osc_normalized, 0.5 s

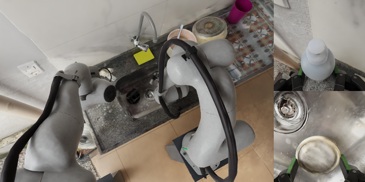R 363 -362 -147, -6 -4 -100, 64 -77 -1, 86. L 583 114 154, 67 38 -64, 49 -87 0, 56. Camera 124 -13 1104, 25 -13 -96, -45 -89 0

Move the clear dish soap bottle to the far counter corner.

[0.000, -0.004, -0.064, -0.009, 0.011, 0.006, -0.02, -0.001, 0.001, 0.001, 0.000, 0.000, 0.000, 0.63]
